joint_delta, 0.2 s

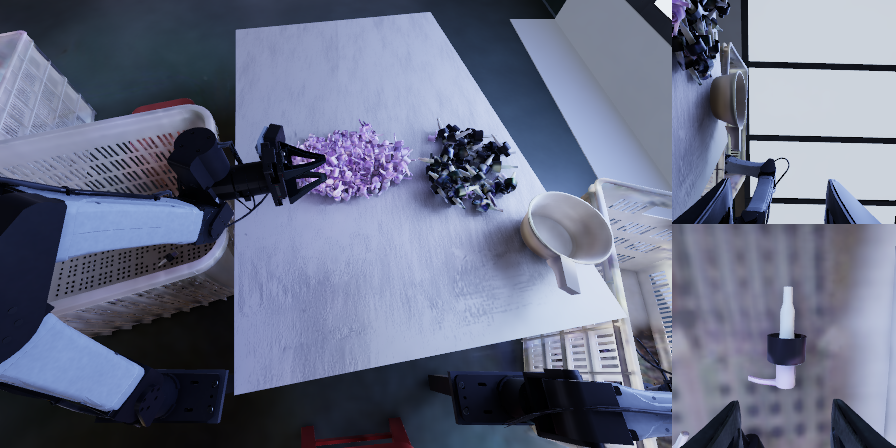R joints -92 175 102 -4 11 10, -50 -777 -301, -20 -22 -96, -96 25 14, 45. L joints -19 105 46 58 59 -90, 358 37 197, 21 -98 -1, 2 -1 100, 45. Camera 52 4 572, 46 0 -89, 1 -100 0

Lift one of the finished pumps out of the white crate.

R503538553466521530501 L500500500500500500501
